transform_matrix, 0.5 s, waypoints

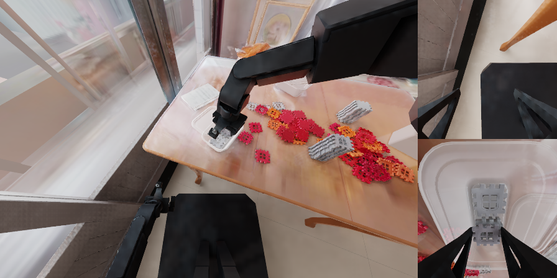R 485 -46 33, 1 -1 -100, 62 79 0, 52. L 251 265 -295, 30 0 -95, -1 -100 0, 99. Base. Camera 219 24 422, 50 0 -86, 0 -100 0
right matrix: -0.787 0.616 0.006 0.485 0.616 0.787 -0.009 -0.046 -0.010 -0.003 -1.000 0.033; gripper: 0.052
left matrix: 0.954 -0.008 0.298 0.251 -0.008 -1.000 0.000 0.265 0.298 -0.002 -0.954 -0.295; gripper: 0.099
base: 0.000 0.000 0.000

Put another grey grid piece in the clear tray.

right matrix: -0.791 0.612 0.002 0.484 0.612 0.791 -0.004 -0.041 -0.004 -0.002 -1.000 0.031; gripper: 0.045
left matrix: 0.954 -0.008 0.299 0.251 -0.009 -1.000 0.000 0.266 0.299 -0.003 -0.954 -0.295
